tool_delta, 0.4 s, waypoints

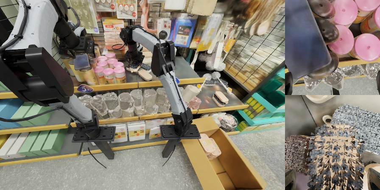R -44 390 698, 7 91 40, 95 7 -32, 84. L -290 249 506, 0 88 47, 100 -2 3, 98. Camera 469, 2 72 69, 100 -2 0

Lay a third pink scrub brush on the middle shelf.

R499512525491501498501 L500500500500500500500
